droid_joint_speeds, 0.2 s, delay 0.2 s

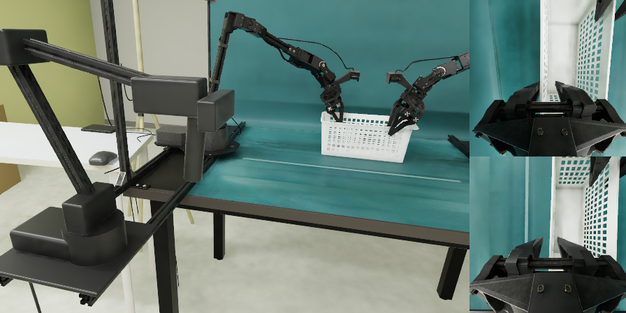R joints -13 -13 43 13 30 -24, 63 -123 119, 0 51 -86, 100 0 0, 29. L joints 29 13 14 -19 39 41, 189 25 108, 2 -47 -88, -100 1 -2, 30. Camera -1054 121 398, 91 22 -35, 24 -97 1

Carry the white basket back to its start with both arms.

[-0.02, 0.00, 0.01, 0.02, -0.01, -0.02, 0.46, -0.02, 0.02, -0.03, 0.05, 0.04, -0.05, 0.44]
